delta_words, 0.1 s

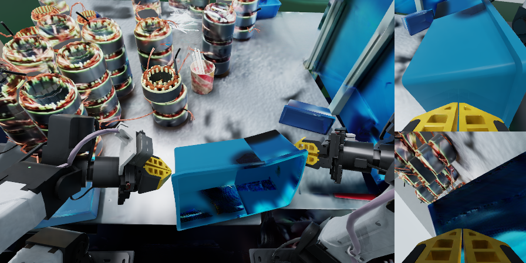R 222 415 291, -82 40 42, 2 74 -67, 0. L -59 418 232, 94 31 16, 20 -9 -98, 0. Camera 569, 1 77 63, 100 -1 0

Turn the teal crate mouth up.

R left 13 down 15 away 4 ccw 6 tipleft 1 L down 12 away 14 ccw 3 tipleft 2 open 1
